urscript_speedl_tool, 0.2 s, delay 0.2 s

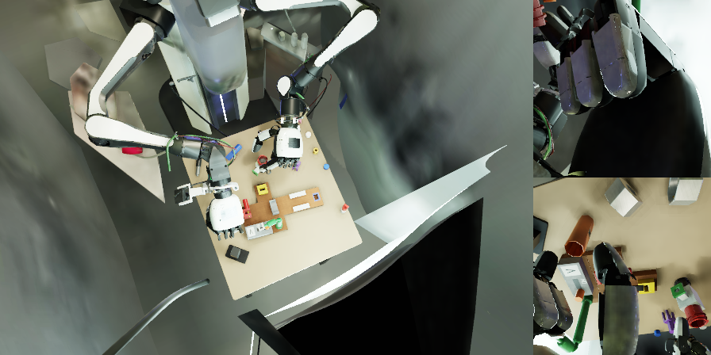R -122 1362 268, 34 94 6, -22 2 97, 39, tips 43 105 67, 46 41 73, 22 75 5, 35 74 -9, 46 75 -28. L -20 1364 457, -92 18 -33, 34 -1 -94, 45, tips 38 -108 74, 39 -38 76, 22 -73 14, 36 -74 -2, 51 -73 -16. Camera 1452, 0 96 28, 100 0 0

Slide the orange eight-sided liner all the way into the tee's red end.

speedl(in_tool([0.014, -0.002, 0.038, 0.04, 0.00, -0.06]), a=5) # right
rq_move(159) # right
set_thumb([0.000, 0.000, 0.000]) # right
set_index([0.000, 0.000, 0.000]) # right
set_middle([0.000, 0.000, 0.000]) # right
set_ring([0.000, 0.000, 0.000]) # right
set_little([0.000, 0.000, 0.000]) # right
speedl(in_tool([0.045, 0.016, -0.012, 0.03, -0.01, 0.05]), a=5) # left
rq_move(142) # left
set_thumb([0.000, 0.000, 0.000]) # left
set_index([0.000, 0.000, 0.000]) # left
set_middle([0.000, 0.000, 0.000]) # left
set_ring([0.000, 0.000, 0.000]) # left
set_little([0.000, 0.000, 0.000]) # left
